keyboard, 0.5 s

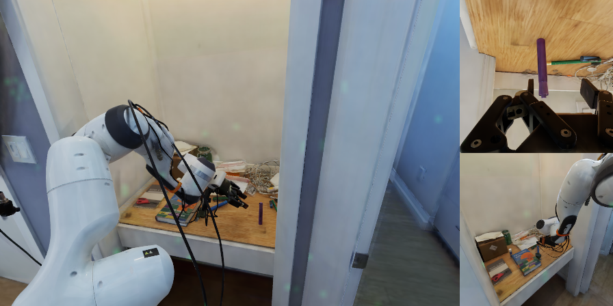R 49 644 869, 76 65 3, -2 -2 100, 63. Camera 764, -1 42 91, 100 3 0

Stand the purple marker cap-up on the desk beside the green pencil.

> x1
